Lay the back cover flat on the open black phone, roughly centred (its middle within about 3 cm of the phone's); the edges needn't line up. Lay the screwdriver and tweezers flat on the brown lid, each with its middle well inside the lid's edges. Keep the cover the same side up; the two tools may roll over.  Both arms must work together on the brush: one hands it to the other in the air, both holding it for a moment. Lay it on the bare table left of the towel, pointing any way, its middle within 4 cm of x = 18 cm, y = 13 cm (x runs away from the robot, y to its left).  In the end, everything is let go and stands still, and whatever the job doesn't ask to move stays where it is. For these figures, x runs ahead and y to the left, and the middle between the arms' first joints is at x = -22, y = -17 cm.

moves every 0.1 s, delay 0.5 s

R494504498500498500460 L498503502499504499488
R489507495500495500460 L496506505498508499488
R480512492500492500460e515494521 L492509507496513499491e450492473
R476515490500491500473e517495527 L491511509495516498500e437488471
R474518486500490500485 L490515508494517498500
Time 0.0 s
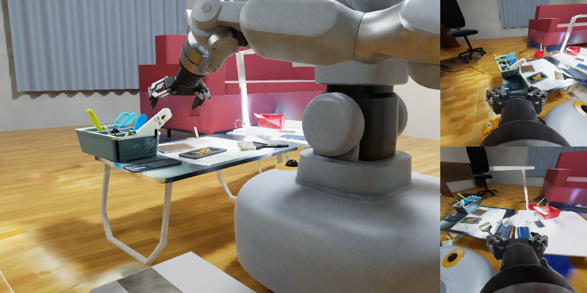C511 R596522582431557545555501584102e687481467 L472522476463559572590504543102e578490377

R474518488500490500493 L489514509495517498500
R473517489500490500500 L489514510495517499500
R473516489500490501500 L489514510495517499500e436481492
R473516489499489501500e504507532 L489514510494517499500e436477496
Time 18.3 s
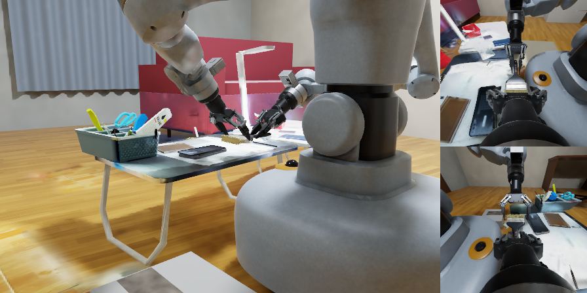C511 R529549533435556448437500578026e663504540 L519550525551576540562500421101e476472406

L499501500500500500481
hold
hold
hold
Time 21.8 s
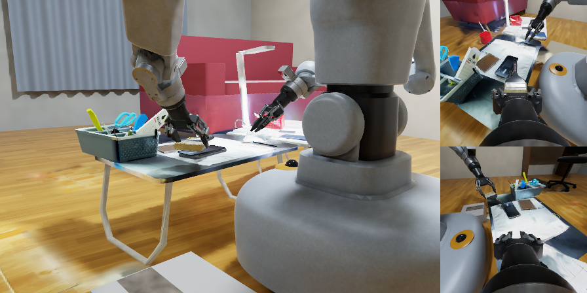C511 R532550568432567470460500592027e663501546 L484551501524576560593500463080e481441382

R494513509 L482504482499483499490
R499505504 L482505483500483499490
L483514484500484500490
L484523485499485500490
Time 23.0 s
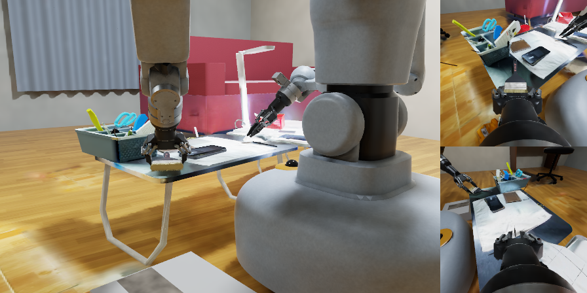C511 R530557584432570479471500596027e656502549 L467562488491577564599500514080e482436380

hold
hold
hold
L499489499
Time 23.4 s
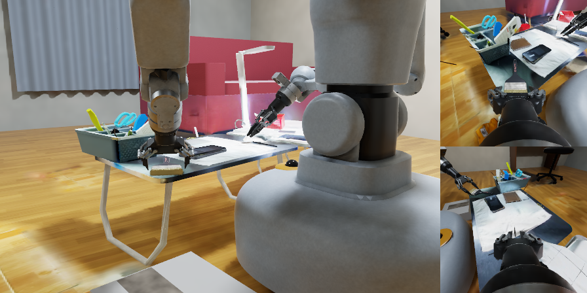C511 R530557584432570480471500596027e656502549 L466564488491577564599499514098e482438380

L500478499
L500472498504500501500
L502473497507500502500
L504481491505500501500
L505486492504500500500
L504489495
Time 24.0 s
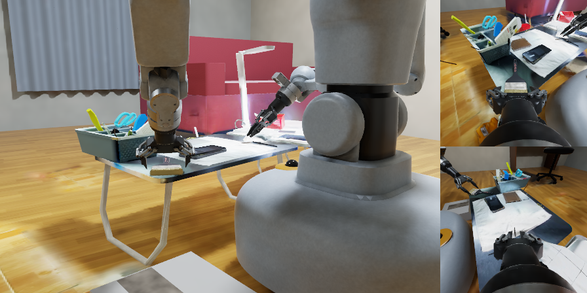C511 R530557584432570480471500596027e656502549 L466562488491577563599499514101e482435380

L504492495502500500500e498486505
L503492497503500500500e498487505
L502494496502500500500
L502495497502500500500
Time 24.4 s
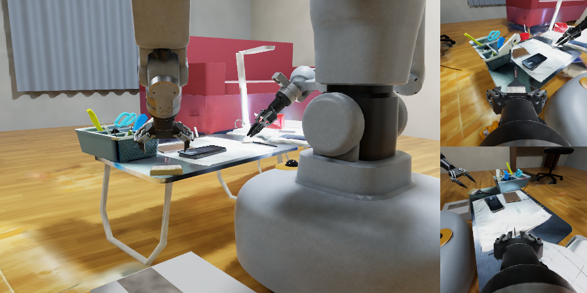C511 R530557584432570480471500596027e656502549 L466552486489571570599500514101e483425380

L502495497
L503496496502500500500
L502494497
L502498496
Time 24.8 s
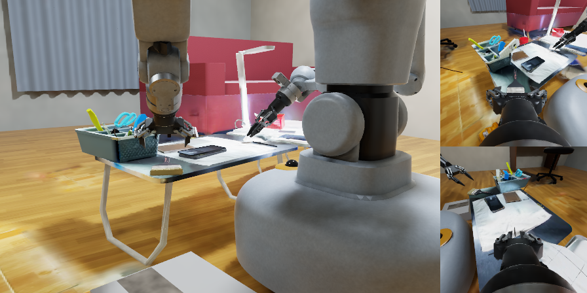C511 R530557584432570480471500596027e656502549 L466548485489568572599500515101e483420381

L501498499
hold
hold
hold
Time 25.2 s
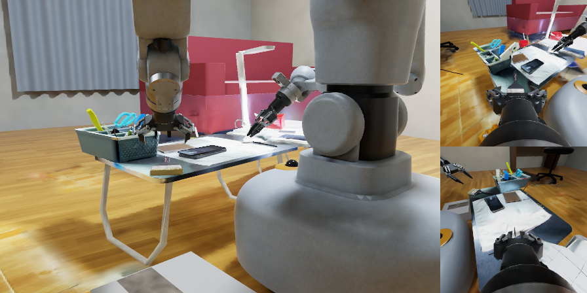C511 R530557584432570480471500596027e656502549 L466546484489566574599500514101e483418381

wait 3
R498502499
R496504498500498500500
R496504496
R496503496500498500500
R495504496
R495503496499498500500
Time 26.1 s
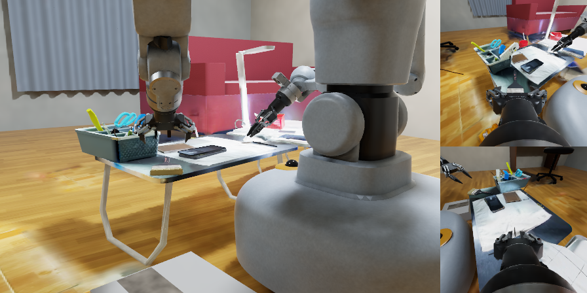C511 R530557585432570480471499596027e656502549 L467545484489566574599500515101e483417382

R495503496
R495504497500498500500
R496504496
R496504496499497500500
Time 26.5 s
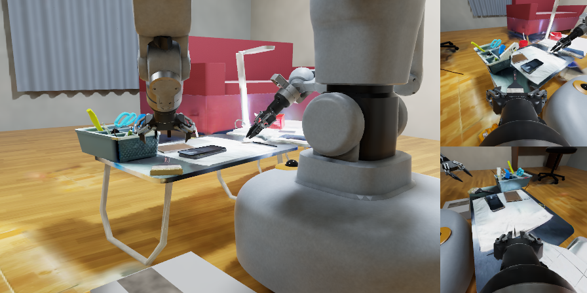C511 R529559584433571479469499595027e655502550 L467545484489566574599500515101e483417382

R495504496499497500500
R495503497
R497503497
R499503498
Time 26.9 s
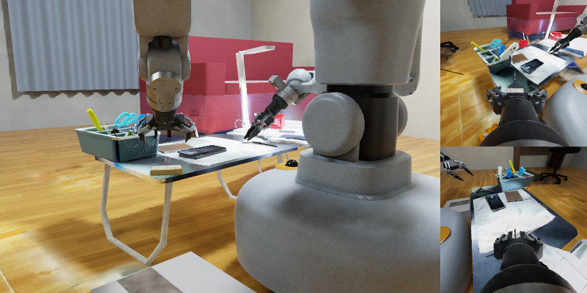C511 R527560583433571477467499594027e653502550 L467545484489566574599500515101e483417382

R500504499
R499504498
R499504498
R499504498
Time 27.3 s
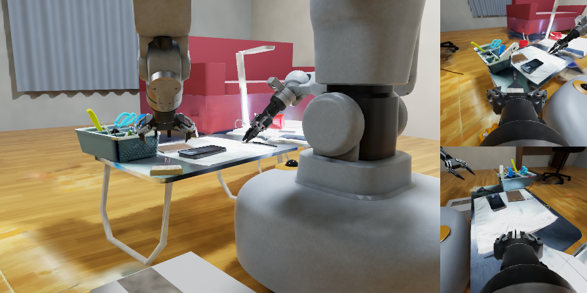C511 R526562583434571475464500593027e651503551 L467545484489566574599500515101e483417382

R500505498
R500506498
R500500500
R500500500500500500500
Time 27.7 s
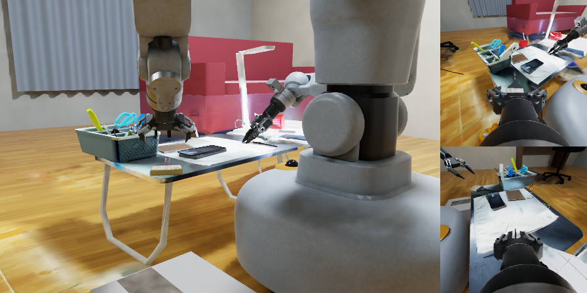C511 R526563583434571475464500593027e651503551 L467545484489566574599500515101e483417382

hold
hold
R501504499
R501506499
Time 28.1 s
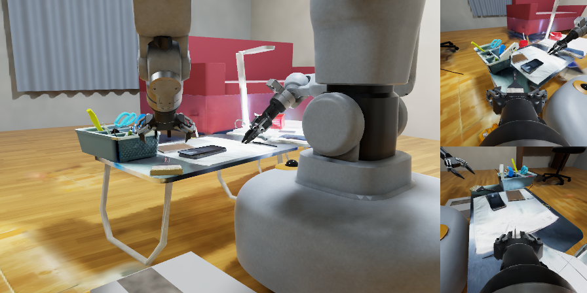C511 R525563583433570475464499593027e650503551 L467545484489566574599500515101e483417382

R501506499500500500474
R501505499499500499474
R502505498499501499484
R502504498
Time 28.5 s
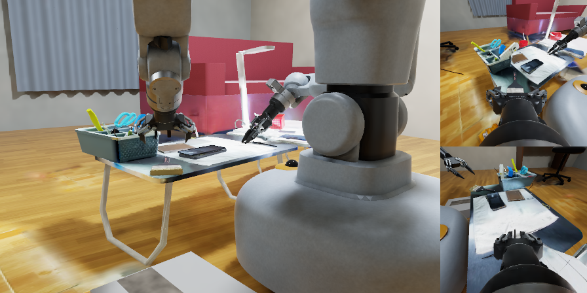C511 R525563583433570475464499593027e650503551 L467545484489566574599500515101e483417382

R502504497
R502504497
R502500498
R502495498
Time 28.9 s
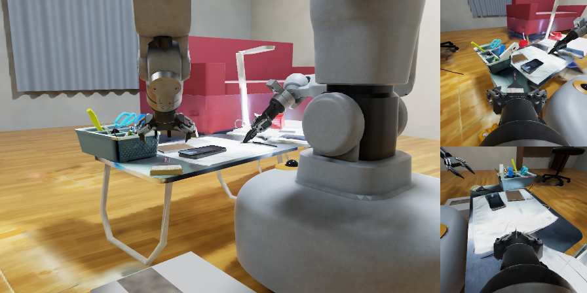C511 R525563583433570475464498593005e650503551 L467545484489566574599500515101e483417382

R502485498
R500476499
R499483500
R499492500
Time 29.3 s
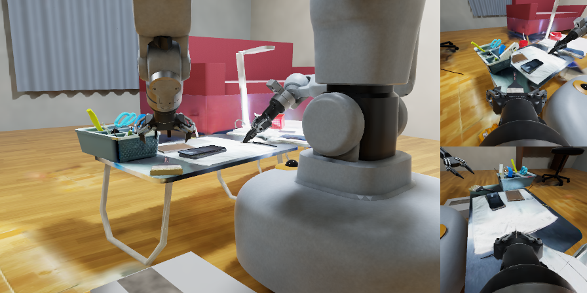C511 R525563583433570475464498593005e650503551 L467545484489566574599500515101e483417382

hold
hold
hold
hold
